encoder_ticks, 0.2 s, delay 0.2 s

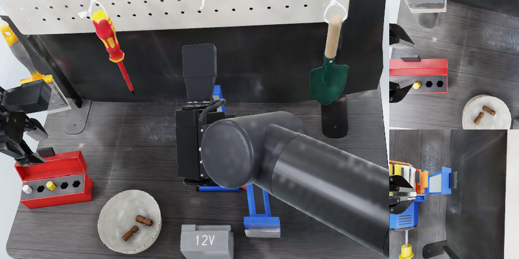R joints -58 -28 84 -84 -106 18 -56, 553 -59 187, 60 5 -80, 5 -100 -2, 7. L joints -48 36 -60 -58 -12 22 -68, 536 310 125, 4 -18 -98, -98 -19 0, 50. Camera 154 -200 856, 49 23 -84, 12 -97 -19
1387,1727,3008,1093,841,2253,1408,7,1501,2459,1365,1386,1914,2297,1274,50

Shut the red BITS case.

1388,1732,3011,1105,847,2251,1410,0,1502,2444,1363,1421,1913,2275,1288,50
